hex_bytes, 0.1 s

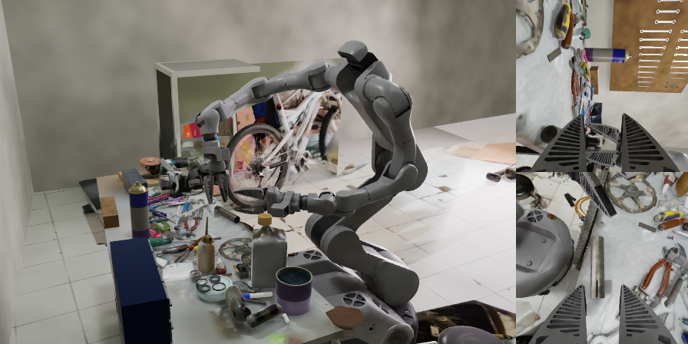R -164 794 1846, 12 91 -39, -76 -16 -62, 61. L -76 742 1718, -97 6 23, -7 -100 -2, 63. Camera 855, 0 34 94, 100 0 0

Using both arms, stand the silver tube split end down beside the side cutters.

8147D785A81D8077F3892800800800800800800761
